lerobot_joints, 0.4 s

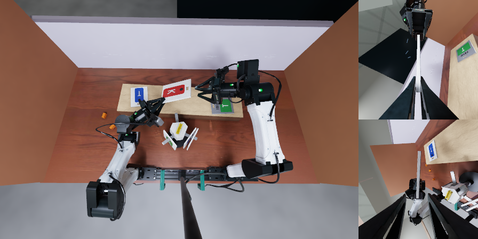R joints 9 93 109 -67 -60 49, 330 -56 393, 18 90 -39, -19 -36 -91, 43. L joints -1 66 31 51 51 53, 310 101 333, 56 -81 18, -24 -36 -90, 7. Camera 23 32 896, 34 -1 -94, 1 -100 1
{"right_j1.pos": 9.0, "right_j2.pos": 93.3, "right_j3.pos": 108.5, "right_j4.pos": -66.8, "right_j5.pos": -60.0, "right_j6.pos": 49.1, "right_grip.pos": 44, "left_j1.pos": -1.0, "left_j2.pos": 65.7, "left_j3.pos": 31.2, "left_j4.pos": 50.7, "left_j5.pos": 50.9, "left_j6.pos": 52.9, "left_grip.pos": 7}

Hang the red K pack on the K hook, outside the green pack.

{"right_j1.pos": 14.7, "right_j2.pos": 89.5, "right_j3.pos": 100.4, "right_j4.pos": -55.9, "right_j5.pos": -55.8, "right_j6.pos": 59.5, "right_grip.pos": 45, "left_j1.pos": -1.0, "left_j2.pos": 65.7, "left_j3.pos": 31.2, "left_j4.pos": 50.7, "left_j5.pos": 50.9, "left_j6.pos": 52.9, "left_grip.pos": 0}
